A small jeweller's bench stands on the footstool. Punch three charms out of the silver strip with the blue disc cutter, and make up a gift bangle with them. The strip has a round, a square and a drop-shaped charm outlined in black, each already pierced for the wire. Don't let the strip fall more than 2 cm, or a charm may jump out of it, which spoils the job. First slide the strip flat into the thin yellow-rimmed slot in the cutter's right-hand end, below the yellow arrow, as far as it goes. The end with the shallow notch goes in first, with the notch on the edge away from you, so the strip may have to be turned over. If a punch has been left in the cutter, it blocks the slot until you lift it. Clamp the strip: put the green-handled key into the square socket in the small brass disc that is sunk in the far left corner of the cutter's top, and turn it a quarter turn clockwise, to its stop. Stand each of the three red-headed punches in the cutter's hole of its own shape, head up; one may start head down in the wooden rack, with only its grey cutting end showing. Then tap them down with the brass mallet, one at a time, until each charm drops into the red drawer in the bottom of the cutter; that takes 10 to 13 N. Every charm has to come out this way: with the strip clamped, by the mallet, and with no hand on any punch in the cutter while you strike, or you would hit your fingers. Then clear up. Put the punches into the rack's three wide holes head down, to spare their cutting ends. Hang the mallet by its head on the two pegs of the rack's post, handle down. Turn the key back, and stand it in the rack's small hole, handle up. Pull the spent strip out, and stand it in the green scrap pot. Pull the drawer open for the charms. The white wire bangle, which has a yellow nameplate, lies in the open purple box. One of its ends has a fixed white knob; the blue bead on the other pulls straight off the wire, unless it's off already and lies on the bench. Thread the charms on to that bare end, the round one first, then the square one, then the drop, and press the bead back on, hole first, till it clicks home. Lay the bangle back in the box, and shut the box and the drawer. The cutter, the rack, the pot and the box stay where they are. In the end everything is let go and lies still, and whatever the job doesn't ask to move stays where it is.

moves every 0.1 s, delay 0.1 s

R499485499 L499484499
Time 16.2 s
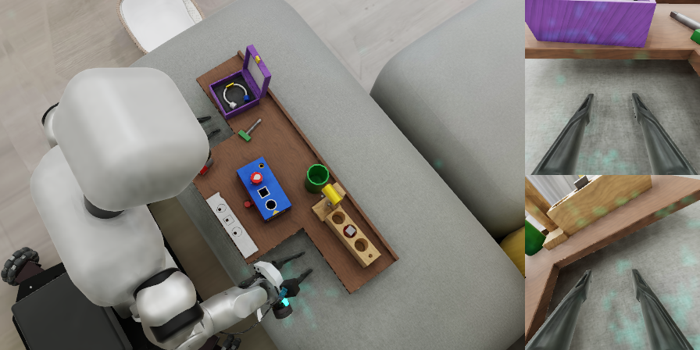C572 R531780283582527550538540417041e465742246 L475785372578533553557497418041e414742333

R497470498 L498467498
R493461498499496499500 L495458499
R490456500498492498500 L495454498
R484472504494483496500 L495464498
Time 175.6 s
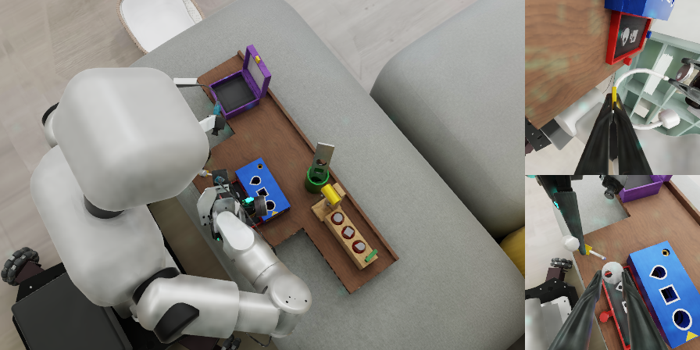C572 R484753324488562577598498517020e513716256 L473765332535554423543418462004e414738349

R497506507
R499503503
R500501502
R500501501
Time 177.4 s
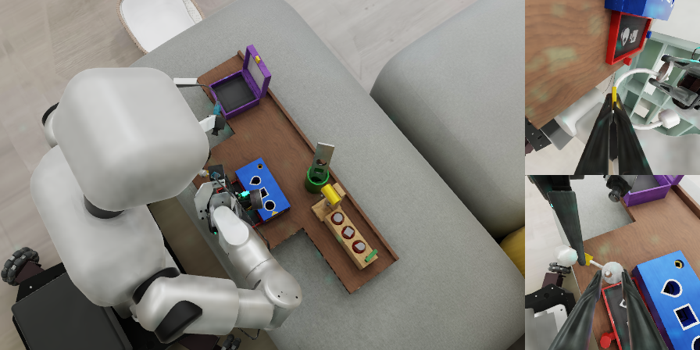C572 R482758328487561578598498518020e510722258 L473765332535554423543418462004e414738349

hold
hold
R500500500500500500514
R500500500500500500509
R500500500500500500506
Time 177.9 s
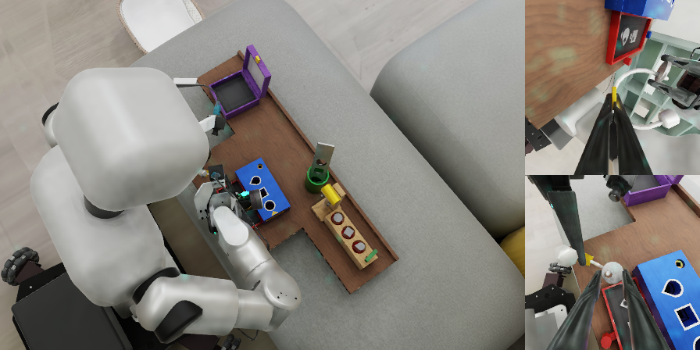C572 R482758328487561578598498518025e509722258 L473765332535554423543418462004e414738349

hold
hold
hold
R501494495
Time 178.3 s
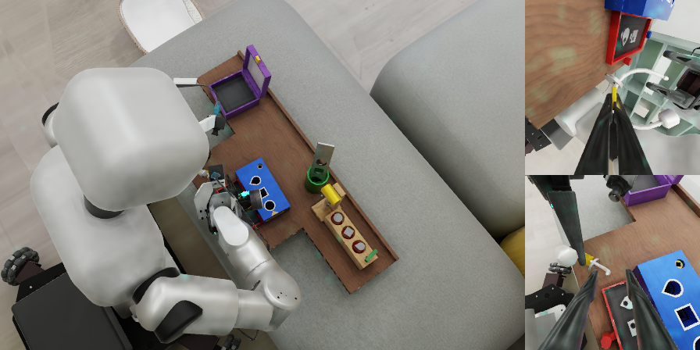C572 R482758328487561578598498518029e510722258 L473765332535554423543418462004e414738349

R502488490
R509493482496494499500
R515501475490489497500
R521511474486485495500
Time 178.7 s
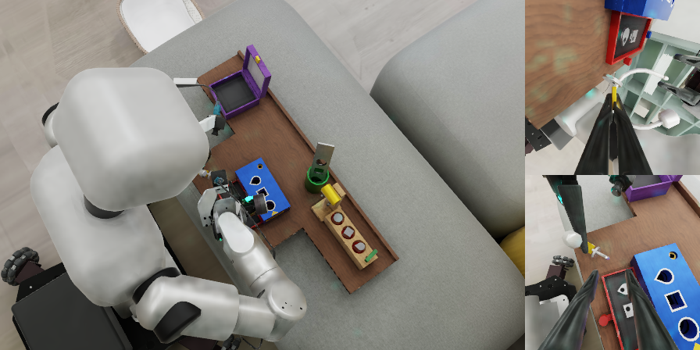C572 R484756321483565574597498524029e512718254 L473765332535554423543418462004e414738349

R524519475485481495500
R522521480487485496500
R516520486489489497500
R507515494494494498500
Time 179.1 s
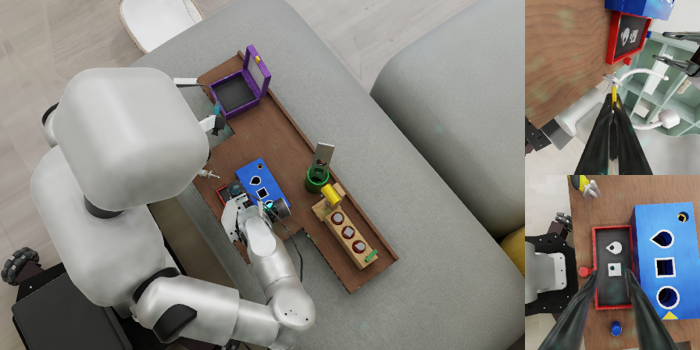C572 R493763312472580553588500547029e515712250 L473765332535554423543418462004e414738349

R501510501
R498506501
R498502500
hold
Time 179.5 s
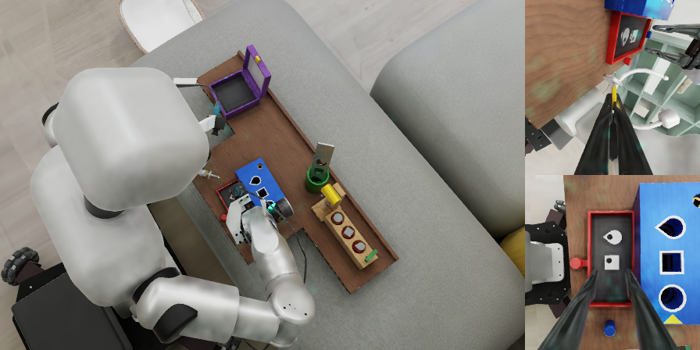C572 R494767311471582550587500550029e514713252 L473765332535554423543418462004e414738349

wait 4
R498507502
R497514504
R497515504
R497514503
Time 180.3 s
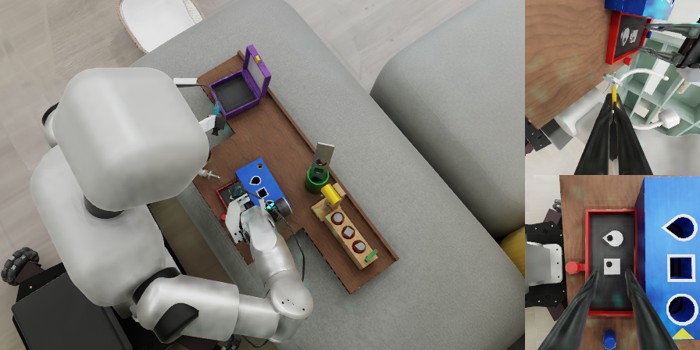C572 R493771313471582550587500550029e514715254 L473765332535554423543418462004e414738349

R498510502
R499506501
R500503501
hold
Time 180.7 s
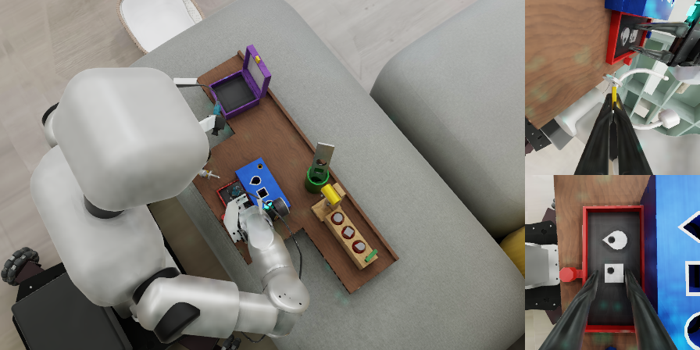C572 R492774313471582550586500550028e513717256 L473765332535554423543418462004e414738349

R501500500500501500472
R501500500500501500472
R501500500500500500483
R501500500500500500484
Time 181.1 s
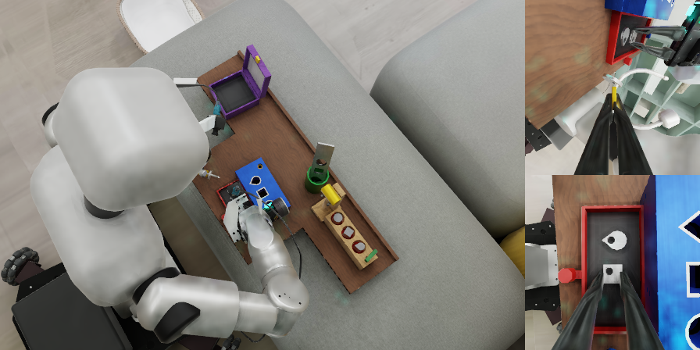C572 R492774314471582550587500550017e513718256 L473765332535554423543418462004e414738349

R501500500500500500484
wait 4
R500497500
R500494499
R494478506505501501490
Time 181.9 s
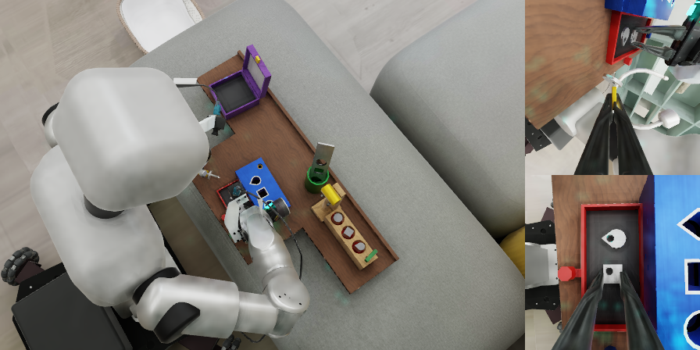C572 R492774313471582549587500550017e513717256 L473765332535554423543418462004e414738349

R489463513510502501490
R481455522517503502490
R474452528523504503490
R479471522517503502490
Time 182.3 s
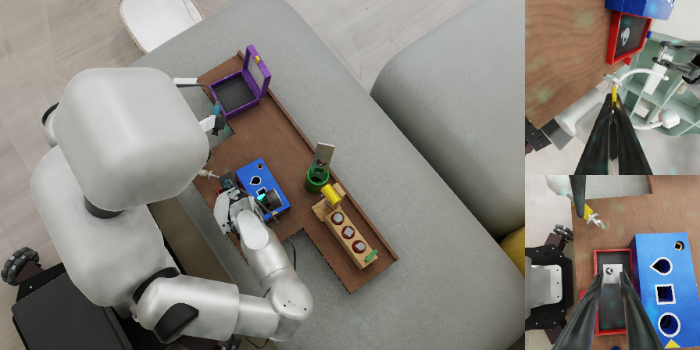C572 R487758320473570566589493545017e514715254 L473765332535554423543418462004e414738349

R486492515509501502490
R493500508504500501490
R497502503
R499502501
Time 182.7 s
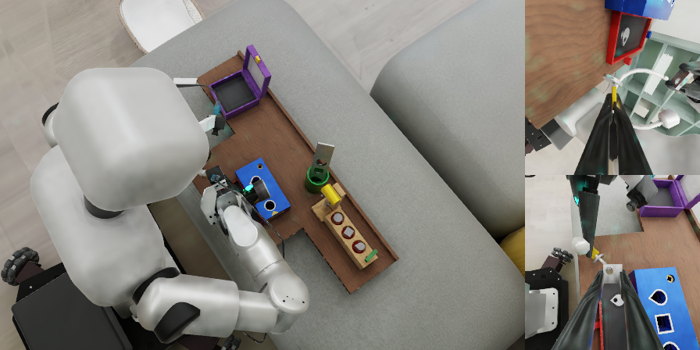C572 R482754326473561575590489542017e513717257 L473765332535554423543418462004e414738349

R499502500
R498501500
R498500500
hold
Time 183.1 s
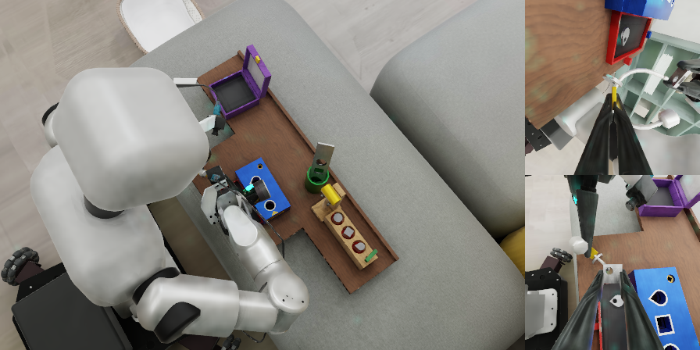C572 R483754326473561575590489541017e513717257 L473765332535554423543418462004e414738349

hold
R498502500499500500490
R498503500498500500490
R499505501
R500506502
R500506502
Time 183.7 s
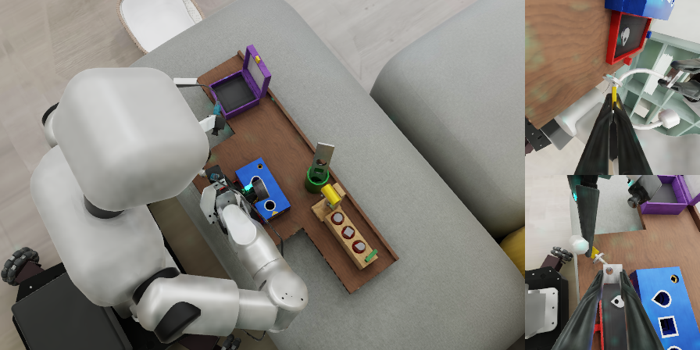C572 R482756326474562574590489541017e512718258 L473765332535554423543418462004e414738349

R500505501
R499504501
R499504501
R500502501
